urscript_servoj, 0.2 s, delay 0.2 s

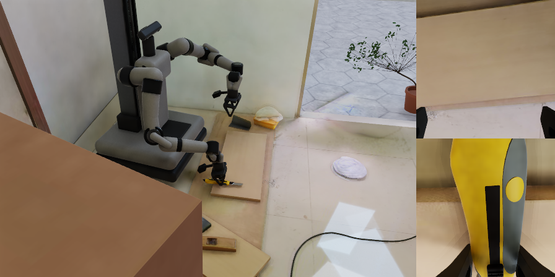R joints -9 27 -30 -92 -114 -63 -41, 409 -136 46, 17 2 -99, -14 99 -1, 32. L joints -24 61 -25 -124 -28 -52 -92, 372 166 300, 2 -1 -100, -2 100 -1, 89. Camera 818 -1526 1309, -27 78 -56, 94 33 0
servoj([-0.1634, 0.4762, -0.5195, -1.6025, -1.9841, -1.1004, -0.7082]) # right
rq_move(165) # right
servoj([-0.4257, 1.0725, -0.4410, -2.1651, -0.4869, -0.9113, -1.6021]) # left
rq_move(3) # left

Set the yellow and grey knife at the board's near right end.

servoj([-0.1693, 0.4676, -0.5245, -1.5851, -2.0060, -1.0898, -0.6849]) # right
rq_move(255) # right
